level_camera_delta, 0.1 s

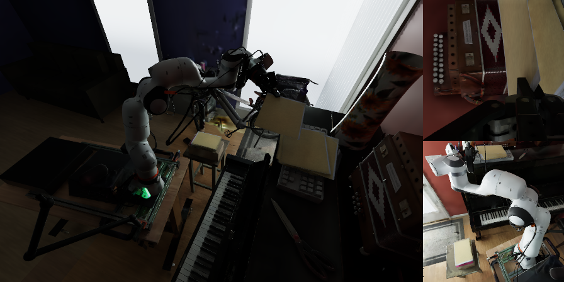R 265 398 671, 34 14 -93, -5 99 13, 4. Camera 1102, 0 70 71, 100 0 0

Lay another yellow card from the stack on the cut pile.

R534512481504500502496
